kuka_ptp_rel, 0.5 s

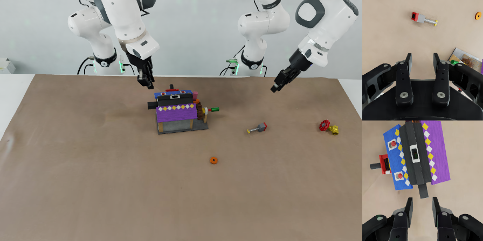R joints 39 -9 -10 -118 9 114 -61, 449 -117 250, -3 20 -98, 100 -5 -4, 32. L joints 5 -29 -1 -146 -27 119 -14, 413 377 193, 12 -37 -92, 55 -75 38, 40. Camera 1073 -34 853, -60 3 -80, 2 100 3

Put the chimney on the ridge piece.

R: PTP_REL {A1 -3.99, A2 -4.80, A3 -2.28, A4 -2.36, A5 -4.31, A6 -3.68, A7 2.57}
R: GRIP(31.1)
L: PTP_REL {A1 0.17, A2 4.42, A3 2.32, A4 -1.68, A5 -7.81, A6 3.09, A7 -3.05}
L: GRIP(39.8)
